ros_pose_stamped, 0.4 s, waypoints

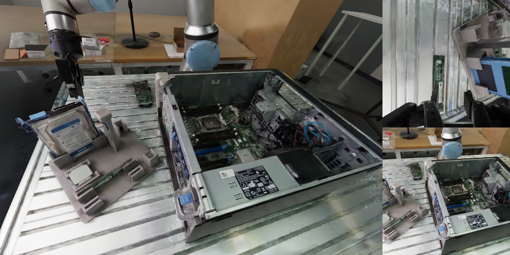R 459 190 86, -1 64 -77, -2 77 64, 40. Camera 270 684 415, -28 -63 -72, -95 29 12
pose: {position: {x: 0.4595, y: 0.1901, z: 0.0855}, orientation: {x: -0.010, y: 0.940, z: 0.340, w: 0.000}}
gripper: {position: 0.0401}

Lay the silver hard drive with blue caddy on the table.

pose: {position: {x: 0.4593, y: 0.2009, z: 0.1289}, orientation: {x: -0.304, y: 0.915, z: 0.265, w: 0.000}}
gripper: {position: 0.0451}
